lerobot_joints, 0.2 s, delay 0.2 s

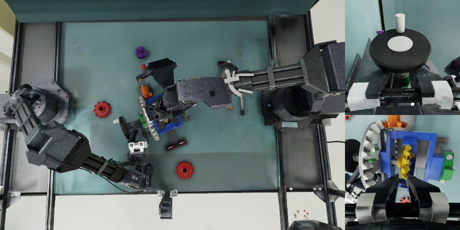R joints 4 14 0 1 62 72, -44 3 151, -4 24 -97, 38 -89 -24, 14. L joints -36 51 -5 61 121 127, -73 97 91, 99 9 7, -7 -1 100, 21. Camera -161 -10 797, 16 -2 -99, -2 -100 2
{"right_j1.pos": 4.4, "right_j2.pos": 14.3, "right_j3.pos": -0.4, "right_j4.pos": 1.1, "right_j5.pos": 61.5, "right_j6.pos": 71.7, "right_grip.pos": 24, "left_j1.pos": -35.9, "left_j2.pos": 51.2, "left_j3.pos": -4.8, "left_j4.pos": 61.1, "left_j5.pos": 120.6, "left_j6.pos": 127.0, "left_grip.pos": 35}

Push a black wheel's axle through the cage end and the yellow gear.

{"right_j1.pos": -0.4, "right_j2.pos": 3.8, "right_j3.pos": 20.4, "right_j4.pos": 15.5, "right_j5.pos": 34.9, "right_j6.pos": 57.3, "right_grip.pos": 7, "left_j1.pos": -36.1, "left_j2.pos": 51.5, "left_j3.pos": -5.2, "left_j4.pos": 61.6, "left_j5.pos": 120.2, "left_j6.pos": 127.0, "left_grip.pos": 28}
